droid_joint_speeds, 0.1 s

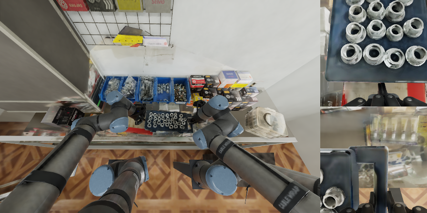R joints -63 -74 -144 -48 97 30, 322 -225 82, 0 13 -99, -5 -99 -13, 20. L joints -77 -78 -139 -59 71 107, 340 131 94, -2 -33 -94, -100 5 0, 0. Camera 85 18 784, 47 -1 -88, 0 -100 1

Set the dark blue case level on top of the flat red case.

[0.17, -0.04, 0.01, 0.05, -0.01, 0.17, 1.00, 0.17, 0.02, 0.01, -0.09, 0.02, 0.20, 1.00]
